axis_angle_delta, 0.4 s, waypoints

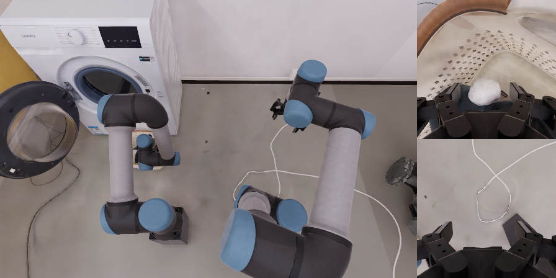R 334 -246 620, 2 -1 -100, -66 -75 0, 85. L 505 414 88, 37 3 -93, -81 -48 -34, 68. Camera -153 42 1373, 48 2 -87, 1 -100 -1

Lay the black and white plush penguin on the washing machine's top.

right position: 0.0 0.0 0.0
left position: 0.6 0.1 -1.1; rotation: 0.14 -0.99 -0.02 0.2
